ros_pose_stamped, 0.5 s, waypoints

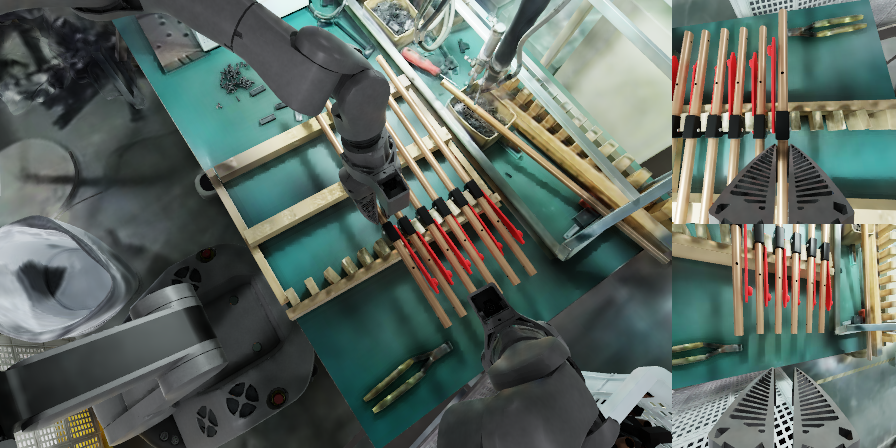R 606 -340 171, 36 -1 -93, 93 -2 36, 26. L 555 -41 91, 6 -27 -96, -100 3 -7, 15. Camera 353 -215 850, 15 25 -96, 86 -51 0
right_pose: {position: {x: 0.6060, y: -0.3398, z: 0.1708}, orientation: {x: 0.705, y: 0.686, z: 0.125, w: 0.132}}
right_gripper: {position: 0.0257}
left_pose: {position: {x: 0.5548, y: -0.0406, z: 0.0914}, orientation: {x: 0.687, y: -0.714, z: 0.119, w: 0.070}}
left_gripper: {position: 0.0153}

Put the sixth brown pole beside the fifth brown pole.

right_pose: {position: {x: 0.6059, y: -0.3398, z: 0.1709}, orientation: {x: 0.702, y: 0.688, z: 0.126, w: 0.132}}
right_gripper: {position: 0.0266}
left_pose: {position: {x: 0.5548, y: -0.0406, z: 0.0634}, orientation: {x: 0.691, y: -0.710, z: 0.115, w: 0.070}}
left_gripper: {position: 0.0125}
